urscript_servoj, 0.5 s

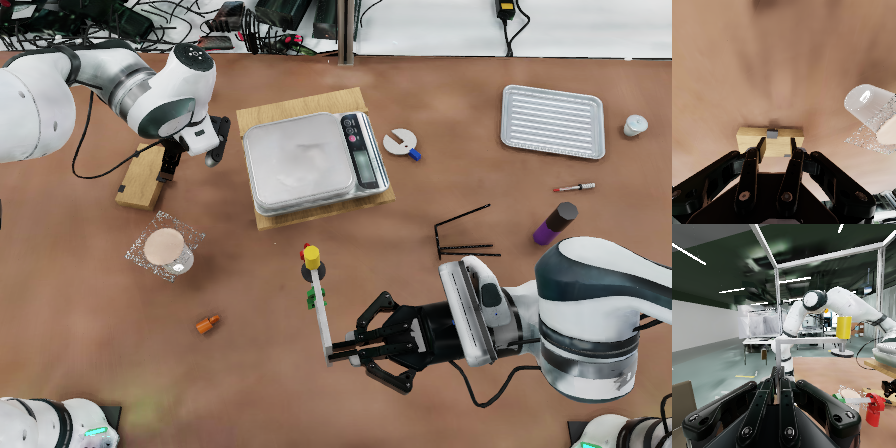R joints 43 -29 21 -158 133 121 -135, 107 7 409, -21 98 0, 98 21 -5, 8. L joints -13 28 -9 -107 29 119 54, 561 403 94, -8 40 -91, -99 2 10, 43. Camera 3 0 1023, 42 2 -91, 3 -100 -1
servoj([0.7552, -0.5081, 0.3748, -2.7518, 2.3165, 2.1142, -2.3632]) # right
rq_move(233) # right
servoj([-0.2198, 0.4911, -0.1598, -1.8747, 0.5067, 2.0714, 0.9508]) # left
rq_move(131) # left

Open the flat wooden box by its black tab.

servoj([0.7446, -0.4777, 0.3817, -2.7200, 2.3043, 2.1052, -2.3997]) # right
rq_move(255) # right
servoj([-0.2274, 0.4593, -0.1393, -1.9714, 0.6284, 2.2201, 0.9398]) # left
rq_move(133) # left
